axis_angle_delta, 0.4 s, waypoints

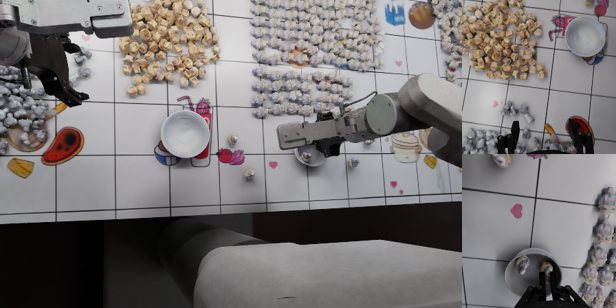R 262 -197 39, 0 0 -100, 99 15 0, 7. L 339 264 136, 8 -42 -90, -98 -19 0, 69. Camera 149 199 707, 11 -30 -95, -2 -95 30

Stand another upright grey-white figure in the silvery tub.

right position: 0.2 -0.2 0.0; rotation: -0.71 -0.59 0.38 0.4; gripper: 0.3
left position: 0.0 0.0 0.0; rotation: 0.69 -0.61 0.39 0.1; gripper: 7.0
